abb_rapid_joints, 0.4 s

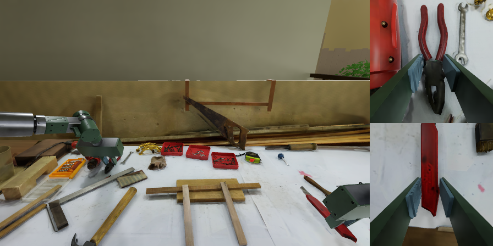R joints 55 43 -43 -119 103 63 55, 467 -391 45, 38 4 -92, 9 -100 0, 28. L joints -29 64 36 -81 -96 54 -52, 806 327 16, 50 -1 -87, -1 -100 0, 32. Torso joints 398. Base. Camera 125 0 429, 95 0 -32, 0 -100 0
T_ROB_R: MoveAbsJ [55.3,42.9,-42.9,-118.6,103.3,63.1,55.1], vmax, fine, tool0;
T_ROB_R: g_MoveTo 27.7;
T_ROB_L: MoveAbsJ [-29.4,63.7,35.9,-81.0,-96.2,53.9,-52.4], vmax, fine, tool0;
T_ROB_L: g_MoveTo 32.1;
Set_torso [397.5];
Set_base [0.0,0.0,0.0];

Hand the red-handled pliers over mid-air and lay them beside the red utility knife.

T_ROB_R: MoveAbsJ [52.5,43.1,-44.4,-120.1,99.2,59.9,57.8], vmax, fine, tool0;
T_ROB_R: g_MoveTo 48.0;
T_ROB_L: MoveAbsJ [-29.4,63.7,35.9,-81.0,-96.2,53.8,-52.4], vmax, fine, tool0;
T_ROB_L: g_MoveTo 0.0;
